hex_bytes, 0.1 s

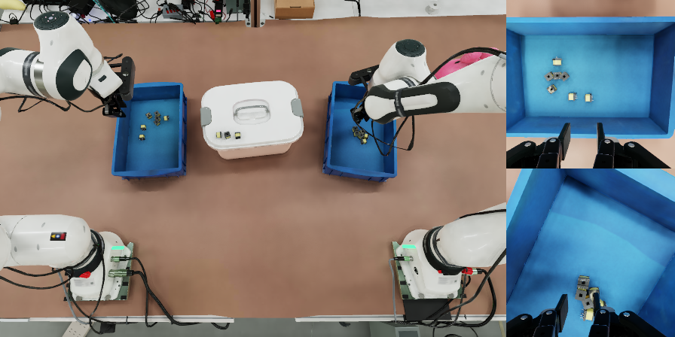R 381 947 534, 0 100 -1, 94 1 34, 32. L -419 828 503, 0 100 -1, 6 -1 -100, 34. Camera 1040, -1 94 35, 100 1 0

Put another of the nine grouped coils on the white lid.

8037FC86F7FE7FD80EA43800800800800800800A05
